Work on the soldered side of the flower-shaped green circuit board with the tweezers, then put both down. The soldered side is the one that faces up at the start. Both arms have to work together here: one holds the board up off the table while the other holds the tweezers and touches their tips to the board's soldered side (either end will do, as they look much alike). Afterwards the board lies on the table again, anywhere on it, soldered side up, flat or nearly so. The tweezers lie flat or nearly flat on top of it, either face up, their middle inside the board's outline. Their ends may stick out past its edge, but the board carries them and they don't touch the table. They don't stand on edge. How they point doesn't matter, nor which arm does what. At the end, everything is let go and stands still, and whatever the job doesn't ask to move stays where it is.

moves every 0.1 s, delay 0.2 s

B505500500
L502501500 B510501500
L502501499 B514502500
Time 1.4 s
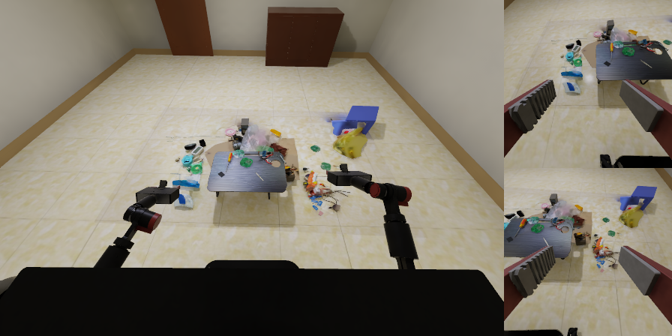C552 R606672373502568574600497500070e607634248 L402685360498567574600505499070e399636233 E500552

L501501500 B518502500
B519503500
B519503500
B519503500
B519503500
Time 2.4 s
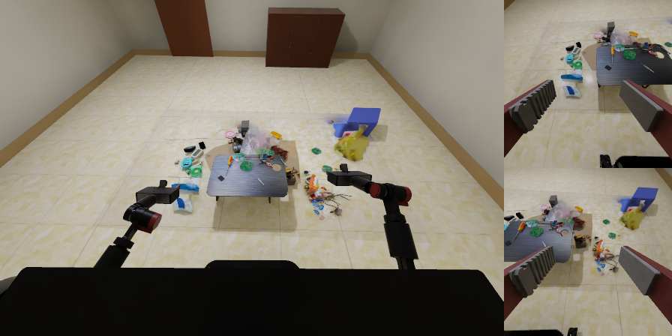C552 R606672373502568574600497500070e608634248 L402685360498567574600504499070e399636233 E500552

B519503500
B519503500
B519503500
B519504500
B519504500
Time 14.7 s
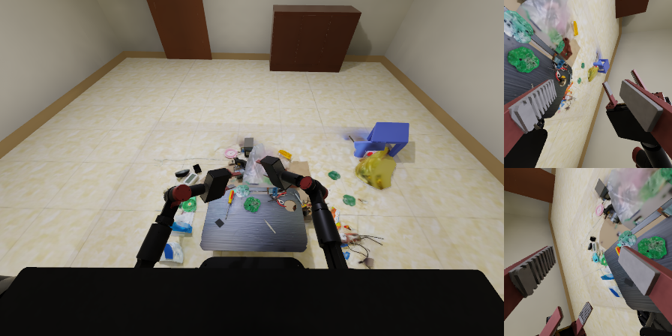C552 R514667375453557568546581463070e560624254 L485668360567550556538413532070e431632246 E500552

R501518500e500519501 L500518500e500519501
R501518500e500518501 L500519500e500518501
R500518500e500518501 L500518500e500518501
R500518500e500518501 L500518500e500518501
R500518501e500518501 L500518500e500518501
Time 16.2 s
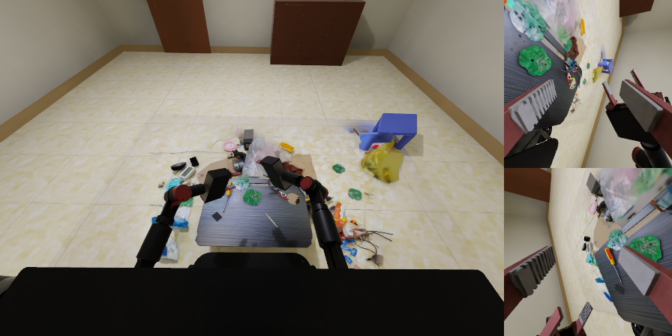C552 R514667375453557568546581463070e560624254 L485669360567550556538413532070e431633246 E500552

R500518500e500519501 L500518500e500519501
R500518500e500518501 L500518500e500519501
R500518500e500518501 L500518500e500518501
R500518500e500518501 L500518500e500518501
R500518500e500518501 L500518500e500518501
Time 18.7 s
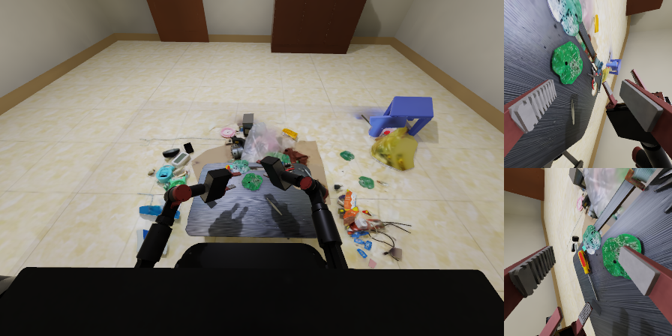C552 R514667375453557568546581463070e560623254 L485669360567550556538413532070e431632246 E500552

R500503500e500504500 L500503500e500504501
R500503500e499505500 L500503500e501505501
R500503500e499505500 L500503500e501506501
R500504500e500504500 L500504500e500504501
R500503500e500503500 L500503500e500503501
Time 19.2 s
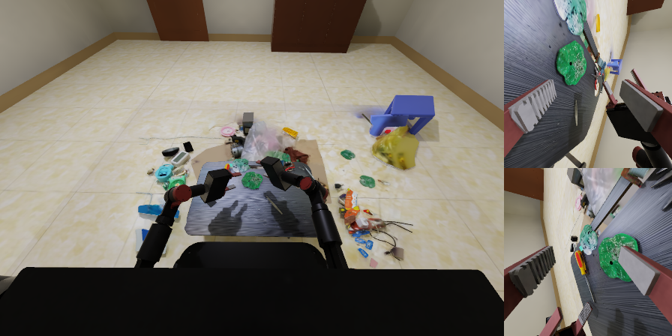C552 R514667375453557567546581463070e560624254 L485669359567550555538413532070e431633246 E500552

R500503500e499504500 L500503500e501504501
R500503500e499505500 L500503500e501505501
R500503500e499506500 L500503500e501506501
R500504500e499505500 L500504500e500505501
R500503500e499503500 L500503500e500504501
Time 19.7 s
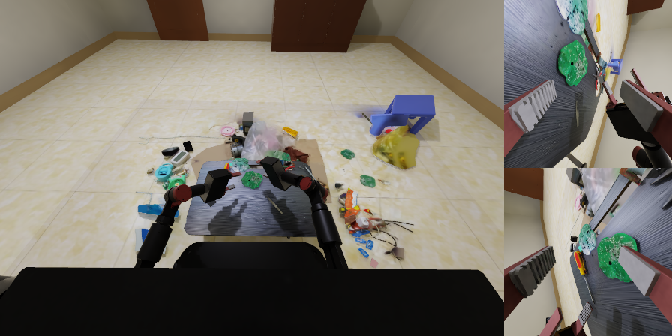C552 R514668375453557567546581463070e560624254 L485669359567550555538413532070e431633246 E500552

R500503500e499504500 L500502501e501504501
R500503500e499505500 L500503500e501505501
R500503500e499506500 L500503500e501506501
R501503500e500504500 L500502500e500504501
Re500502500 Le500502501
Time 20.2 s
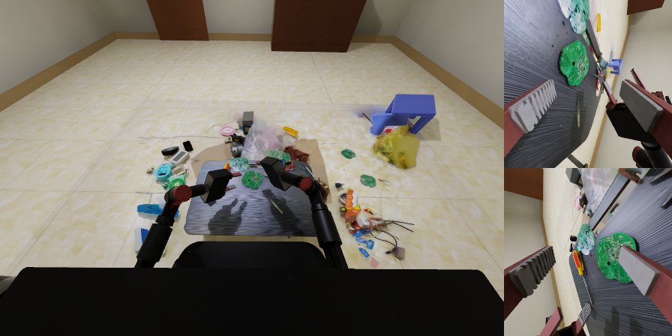C552 R514668375453557567546581463070e560623255 L486669359567550555538413532070e431632247 E500552

Re499502500 Le500502501
Re499501501 Le500502501
Re499502501 Le501502501
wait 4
R493508512 L505508505
R487517524 L510514511
R485519529500499499500 L512515513
R484519530 L512514513
R490516523 L511514512
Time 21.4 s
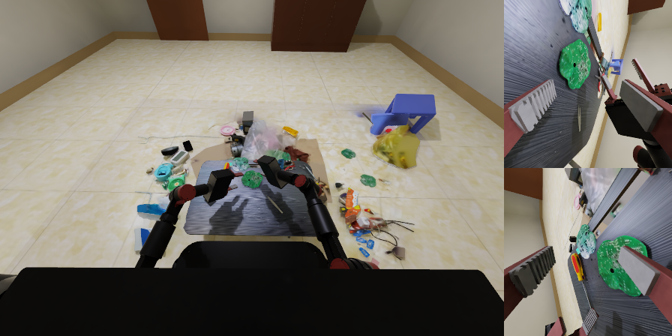C552 R511671380453557567546581463070e561622260 L488672361567550555538413532070e431632249 E500552

R494515515 L511513511
R498513508 L508510508
R500510503 L505507506
R500510500 L503507504
R500508500 L503508503
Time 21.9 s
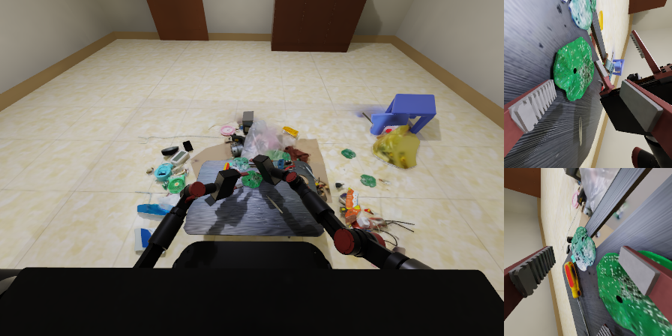C552 R506681389453558567547580464070e565615276 L494679367567550555538413532070e432630256 E500552

R501505500 L502504502
R501502500
hold
hold
hold
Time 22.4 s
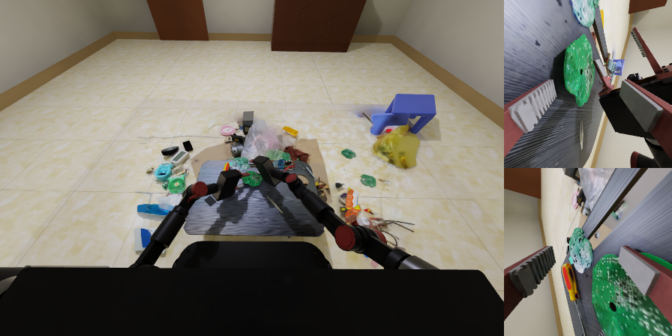C552 R506683390453557567547581464070e566614278 L495681368567550555538413532070e432629258 E500552

L504501504
L508502508500501499500
L509501510
L509499511
L506499507
L502499502
hold
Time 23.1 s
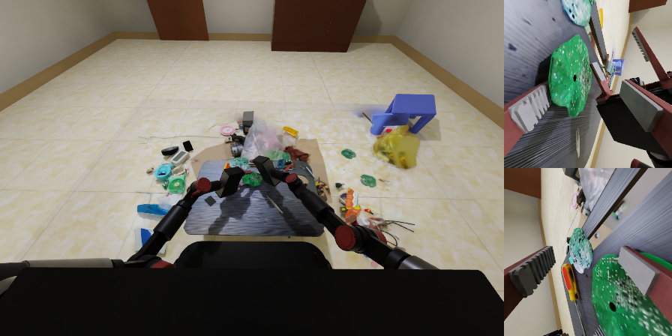C552 R506683390453557567547581464070e566614278 L498682372568549555537413532070e432627263 E500552

hold
L500499500500500500493
L501497501500500500493
R502493501 L501496501500500500486
R504485503 L501495501500500500486
R509484501 L501495501500500500486
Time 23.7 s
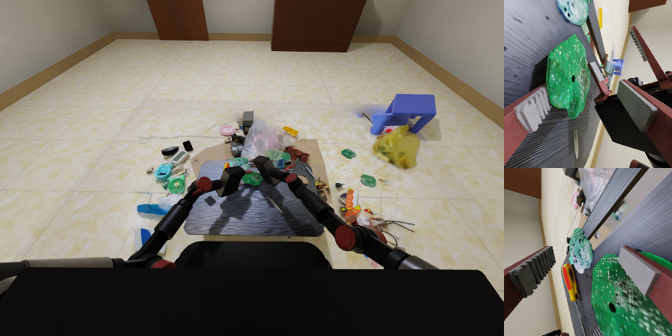C552 R506682390453557567546581464070e566614277 L499681373568549555537413532062e433626264 E500552

R512485499 L501496500500500500486
R520485497 L501496500500500500486
R525484496 L501497501500500500486
R523487495 L500499501500500500486
R520489496 L500500500500500500486
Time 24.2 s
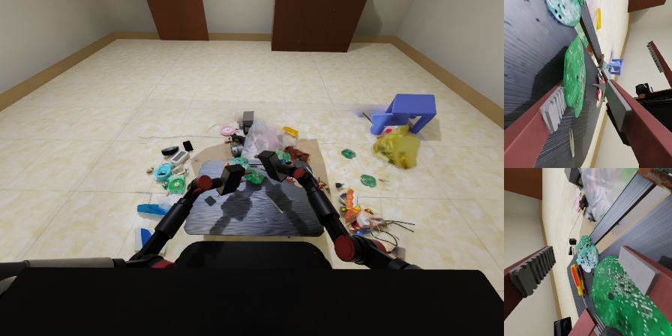C552 R514673390453557567546581464070e566618272 L499678373568549555538413532036e434626264 E500552

R511494498 L500500500500500500486
R503500499 L500500500500500500486
L500500500500500500488
L500501500500500500491
L499501500500500500493
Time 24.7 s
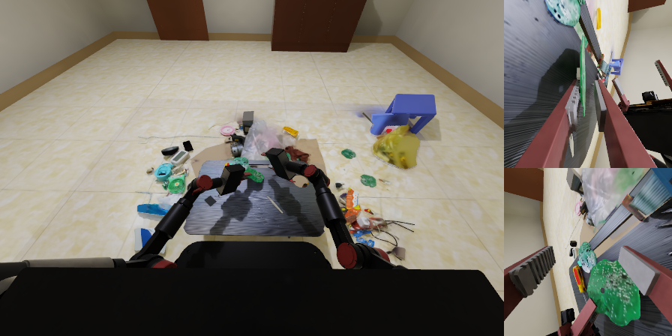C552 R521669389453557567546581464070e567621269 L500678373568549555538413532011e434626264 E500552

hold
hold
hold
R502500495500496497493 L500495500
R504500491499491493493 L500490500
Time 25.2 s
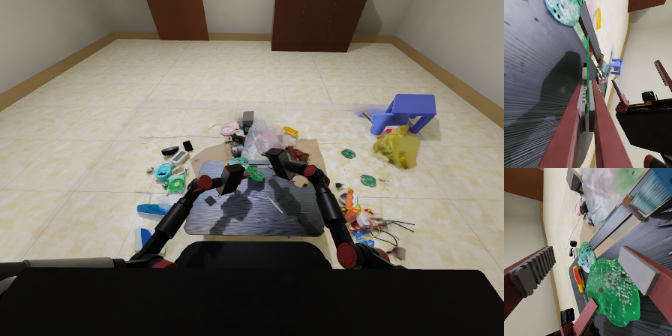C552 R521669389453557567546581464070e567621269 L500678373568549555538413532002e434626264 E500552

R507500486498487490486 L500489500
R509499483497484487486 L500489499
R510501478496479484486 L500490499
R511501476496476482486 L501490499
R510502475495476481486 L501494499500503500498
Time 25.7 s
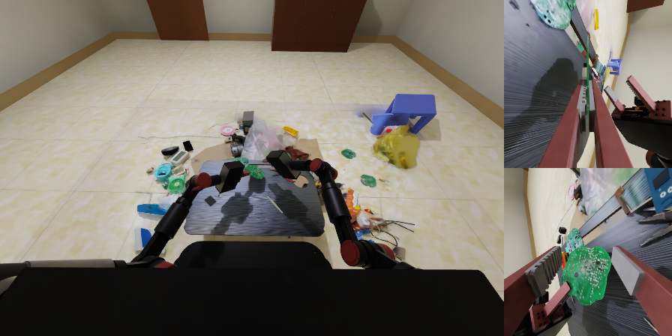C552 R522669382450566555563572471054e570621271 L499673373568549555537413532002e435626262 E500552

R509503473495475480488 L500497499500506500498
R508504472496474480493 L499498499500507501498
R507505472496475481500 L500498499500507501498
R505508469495475480500 L500498500500508500498
R503509468495475480500 L500498500500509500498
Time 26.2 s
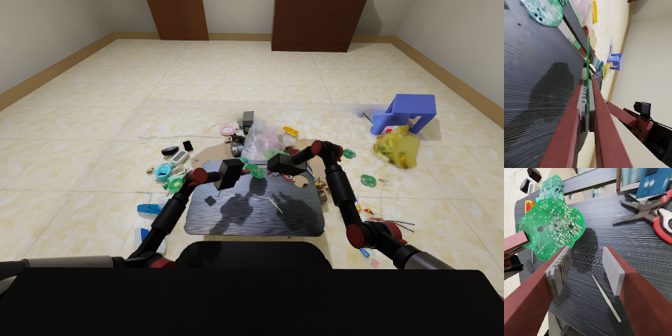C552 R527670367460589524592539508034e575615281 L499669373572549549540413529002e432626266 E500552

R501510470496476482500 L500498499500509500498
R500511471496477482500 L500498499500508500498
R499510475497481485500 L500499500500506500498
R498508480497484488500 L500499500500506500498
R498507485498489491500 L500499499500505500498
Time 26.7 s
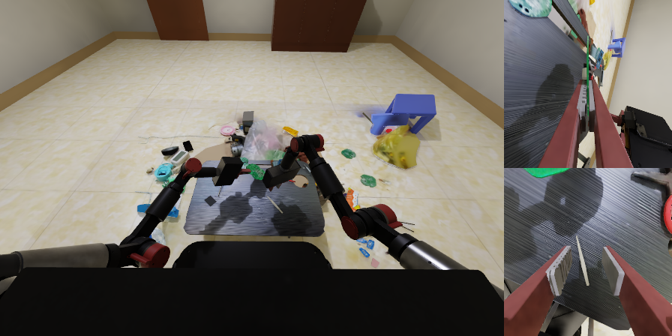C552 R529675352485599505589511544033e571610285 L500668372578549538544413522002e426623274 E500552

R498504489499492494500 L500499500500504500498
R499502495499496497500
hold
hold
hold
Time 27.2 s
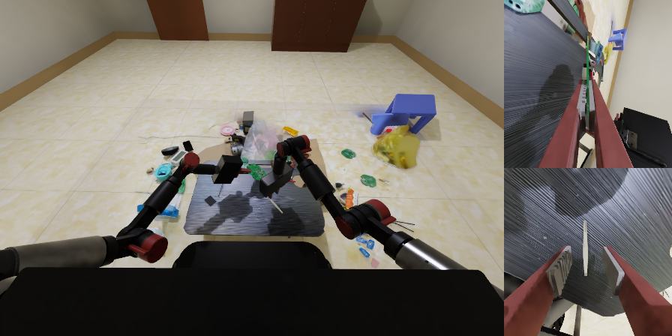C552 R528678345499600500580501560033e566608285 L500668372581549532546413519002e424620279 E500552

hold
R503512494
R506524488
R506527487
R505526489
R503519495
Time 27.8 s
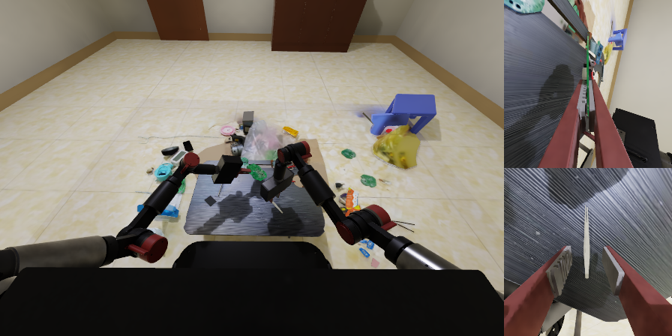C552 R529684341500600499580501560033e567611282 L500668372581549532546413519002e424620279 E500552

R501514499
R500510500
R500508500
R500505500
hold
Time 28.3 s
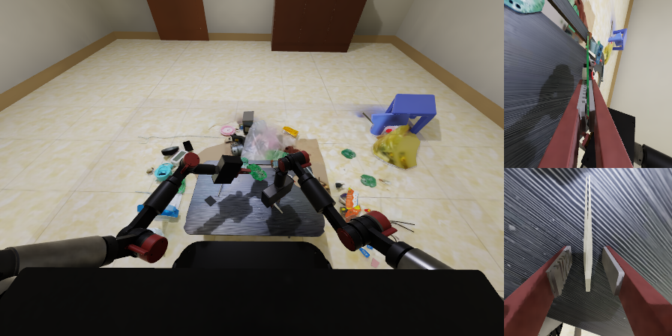C552 R530692340500600500580501560033e568614280 L500668372581549532546413519002e424620279 E500552

hold
hold
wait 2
R500501500500501500494 L499501500500500500504
R500500501500501500494
R500501501500500500488
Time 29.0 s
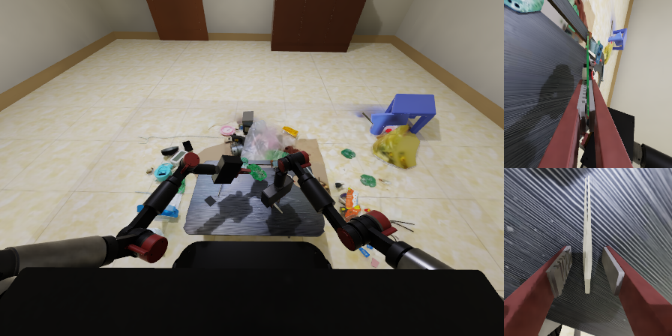C552 R530692340499600500580501560032e568614280 L500668372581549532546413519002e424620279 E500552

R500501500500500500488
R500500500500500500488
R500501500500500500489
R500501500500500500491
R500500500500500500493
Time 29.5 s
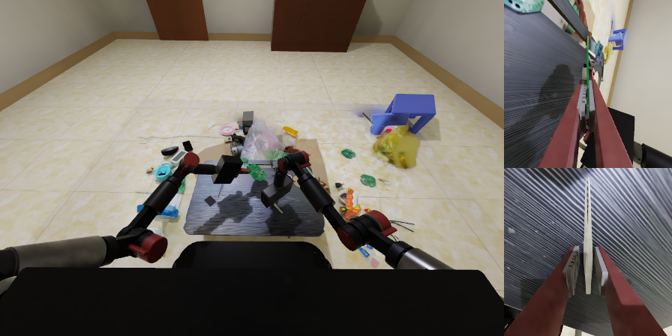C552 R530692340499600500580501560014e568614280 L500668372581549532546413519002e424620279 E500552

R500500500500500500495
R500501500500500500495
R500501500500500500495
R500500500500500500504
R501486500
R501472501
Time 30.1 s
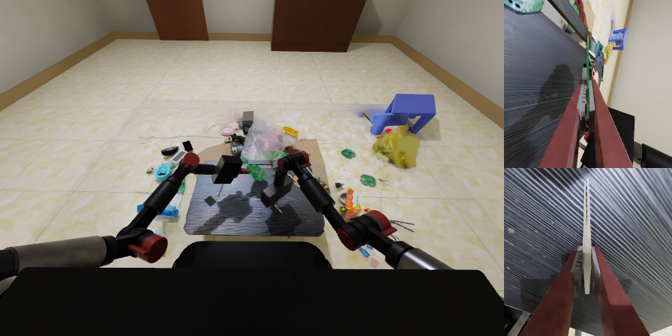C552 R530692340499600500580501560008e568614280 L500668372581549532546413519002e424620279 E500552

R502473504500504500500
R503479506500507500500
R504485507500514500500 L504501492
R504489507500521500500 L508500483
R506490508500526500500 L510502478
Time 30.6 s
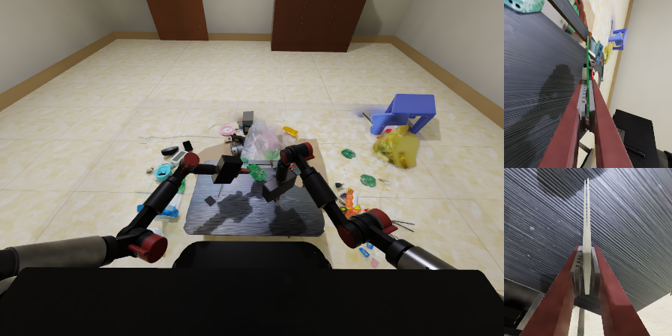C552 R532682341500600499585500553009e568613282 L500668371581549532546413519002e424621278 E500552

R507489510500528500500 L510502478
R507490511500528500500 L509502478
R507489513501528500500 L510502478
R508489512500528500500 L510502478
R508490512500529501500 L510501478
